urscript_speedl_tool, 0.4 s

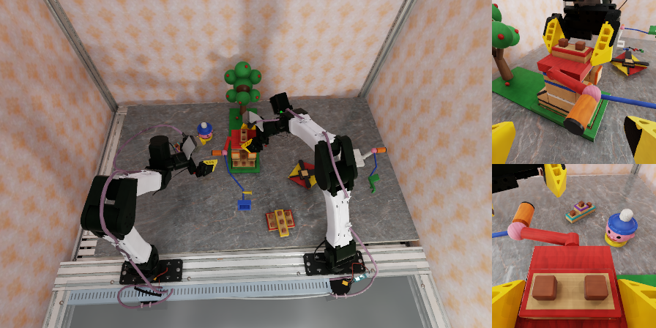R -4 819 616, -88 48 -2, -2 0 100, 78. L -135 816 546, 85 24 48, 49 0 -87, 92. Camera 956, 0 85 52, 100 0 0

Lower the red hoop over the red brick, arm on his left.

speedl(in_tool([0.036, 0.002, -0.011, 0.00, 0.11, -0.09]), a=5) # right
rq_move(140) # right
speedl(in_tool([0.000, 0.000, 0.000, 0.00, 0.00, 0.00]), a=5) # left
rq_move(1) # left
